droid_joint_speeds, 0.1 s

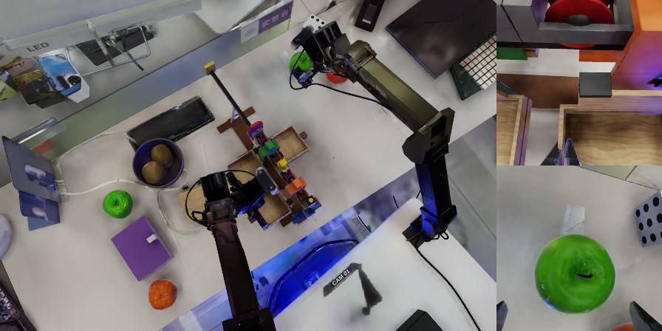R joints -2 131 123 -49 1 -10, 574 -333 97, 50 -6 -87, 9 -99 12, 83. L joints -23 118 95 -50 42 66, 367 19 97, -11 -69 -71, -99 9 6, 3. Camera 277 158 1062, 17 -16 -97, -63 -77 1

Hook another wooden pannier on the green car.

[-0.04, 0.00, 0.01, -0.01, -0.08, -0.07, 0.00, -0.05, 0.00, 0.00, 0.05, -0.02, -0.07, 1.00]
